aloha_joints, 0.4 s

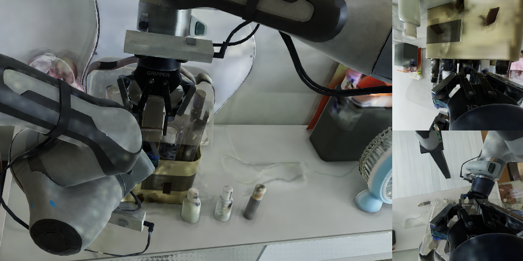R joints 137 -53 -95 -91 -35 80 54, 518 -124 266, -38 4 -92, 14 99 -2, 41. L joints 12 32 -51 -124 160 136 -148, 585 -112 176, 85 -42 -31, 41 91 -8, 29. Camera -3 -3 751, 70 -28 -66, -20 -96 19
[0.215, 0.555, -0.886, -2.164, 2.786, 2.374, -2.586, 0.32, 2.383, -0.918, -1.658, -1.591, -0.620, 1.405, 0.935, 0.47]

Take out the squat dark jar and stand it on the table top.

[0.254, 0.461, -0.943, -2.293, 2.766, 2.329, -2.636, 0.00, 2.381, -0.922, -1.655, -1.587, -0.624, 1.413, 0.925, 0.00]
